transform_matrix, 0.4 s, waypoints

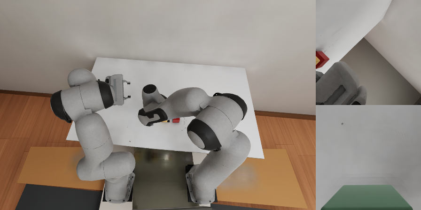R 355 64 75, -4 -1 -100, 100 0 -4, 47. L 480 209 176, 0 -100 0, 71 0 71, 77. Camera -134 26 1067, 49 0 -87, 1 -100 1
right matrix: -0.004 0.999 -0.039 0.355 1.000 0.003 -0.007 0.064 -0.007 -0.039 -0.999 0.075; gripper: 0.047
left matrix: 0.707 0.707 -0.005 0.480 -0.004 -0.003 -1.000 0.209 -0.707 0.707 0.001 0.176; gripper: 0.077

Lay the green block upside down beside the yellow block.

right matrix: -0.004 1.000 -0.003 0.355 1.000 0.004 0.000 0.065 0.000 -0.003 -1.000 0.054; gripper: 0.037
left matrix: 0.704 0.710 0.002 0.480 0.002 0.001 -1.000 0.209 -0.710 0.704 -0.001 0.175; gripper: 0.078
